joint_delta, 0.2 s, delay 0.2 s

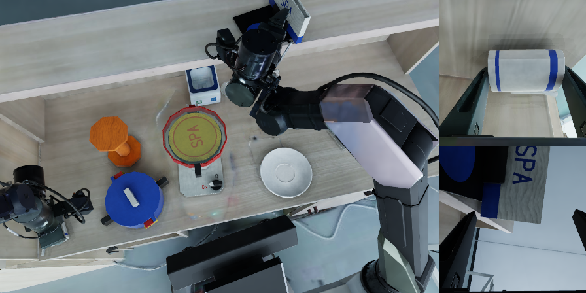R joints 31 116 -83 -49 -77 -96, 508 -257 328, 68 -71 -16, 12 -11 99, 86. L joints 1 120 -67 24 12 82, 335 379 32, -6 21 -98, -99 -16 3, 62. Camera 140 0 792, 34 -12 -93, -32 -95 0

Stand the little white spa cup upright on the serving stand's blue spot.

R508419480799567743494 L471456415642475442488
